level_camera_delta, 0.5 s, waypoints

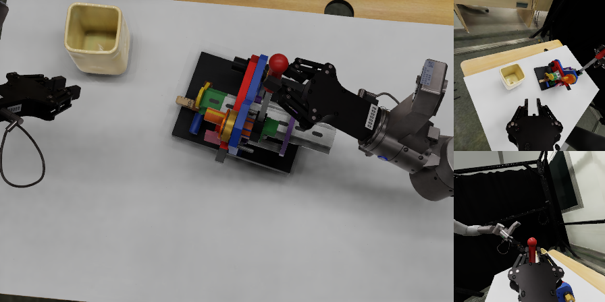R 61 828 268, -88 -27 39, 31 32 90, 21. L -219 915 277, 59 70 40, 77 -34 -54, 22. Camera 1087, 0 98 20, 100 0 0

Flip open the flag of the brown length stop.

R510504497500500500519 L531525509509512485490
